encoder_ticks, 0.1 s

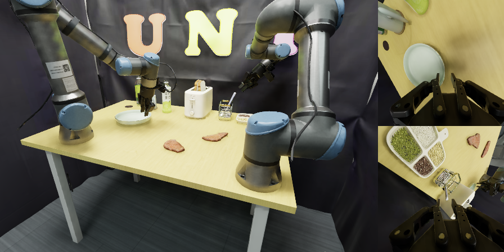R joints -80 -122 -78 -81 131 133, 641 -267 178, -25 63 -74, -70 41 58, 33. L joints -122 -84 -136 -52 110 -8, 265 202 79, 14 31 -94, -40 -85 -34, 34. Camera -614 -402 427, 86 33 -38, 36 -93 1
1136,663,1163,1129,3542,3564,33,661,1097,495,1453,3298,1958,34

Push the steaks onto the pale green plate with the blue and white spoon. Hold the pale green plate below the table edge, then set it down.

1138,664,1155,1138,3543,3567,33,662,1094,491,1461,3298,1959,34
